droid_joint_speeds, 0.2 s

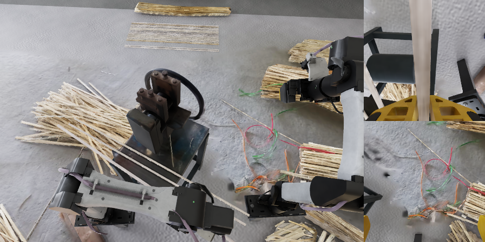R joints -12 76 98 -83 -5 -10, 274 -353 597, 49 -1 -87, -1 -100 1, 94. L joints -102 96 84 -82 -11 22, -26 27 438, 20 2 -98, -81 56 -15, 9. Camera -136 40 1144, 52 -2 -86, -4 -100 0

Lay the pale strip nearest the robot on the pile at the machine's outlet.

[0.00, 0.00, 0.00, 0.00, 0.00, 0.00, 0.00, 0.09, 0.05, 0.50, -0.46, 0.02, 0.08, 0.95]
